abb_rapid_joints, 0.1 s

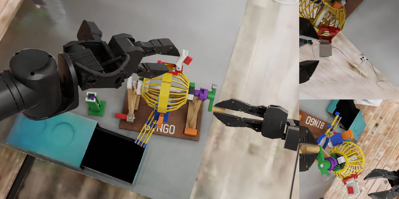R joints 11 -49 -3 -112 -19 -15 57, 417 -155 177, 33 90 -29, 85 -15 50, 17. L joints -140 42 -135 -112 -145 8 23, 500 -8 323, 26 -71 -65, 46 -50 74, 45. Camera 154 42 1013, 33 0 -94, -1 -100 0
T_ROB_R: MoveAbsJ [11.3,-49.4,-3.1,-111.7,-18.5,-15.2,57.3], vmax, fine, tool0;
T_ROB_R: g_MoveTo 16.9;
T_ROB_L: MoveAbsJ [-140.0,41.7,-135.0,-111.6,-144.9,8.4,22.7], vmax, fine, tool0;
T_ROB_L: g_MoveTo 44.8;

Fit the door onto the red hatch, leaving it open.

T_ROB_R: g_MoveTo 11.2;
T_ROB_L: MoveAbsJ [-140.9,42.7,-135.1,-111.9,-145.0,8.8,23.5], vmax, fine, tool0;
T_ROB_L: g_MoveTo 45.9;
